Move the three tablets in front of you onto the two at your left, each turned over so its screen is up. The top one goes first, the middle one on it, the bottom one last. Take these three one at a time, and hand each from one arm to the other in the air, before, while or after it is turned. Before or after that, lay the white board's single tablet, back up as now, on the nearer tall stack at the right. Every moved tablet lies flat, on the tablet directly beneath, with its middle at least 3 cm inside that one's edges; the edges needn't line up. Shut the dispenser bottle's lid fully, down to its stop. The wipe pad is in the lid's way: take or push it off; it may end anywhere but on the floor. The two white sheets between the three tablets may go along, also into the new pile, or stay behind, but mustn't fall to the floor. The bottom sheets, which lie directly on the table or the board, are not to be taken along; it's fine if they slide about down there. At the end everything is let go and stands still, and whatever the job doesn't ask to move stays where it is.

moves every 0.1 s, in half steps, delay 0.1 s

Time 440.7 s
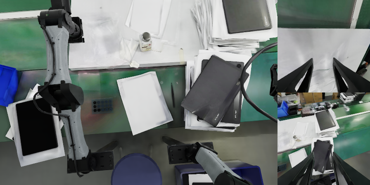C579 R579582279515566574598500479046 L428668355495593538493462592050

L444422439503502497500
L430408430516502498500
L419384426533502499500
L408370415545502502500
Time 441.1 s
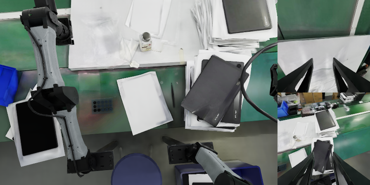C579 R579582279515566574598500479046 L420664348495594533492467594050

L417378420545504502500
L401376411557500505500
L441448431541500505500
L493498456532504503500
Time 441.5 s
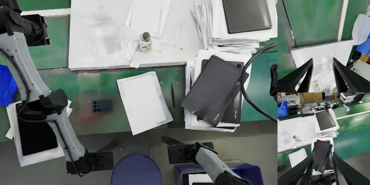C579 R579582279515566574598500479046 L403644339495590544491456589050

L526518476529506504500
L528518481531504505500
L517518481531498505500
L506518481532496507500
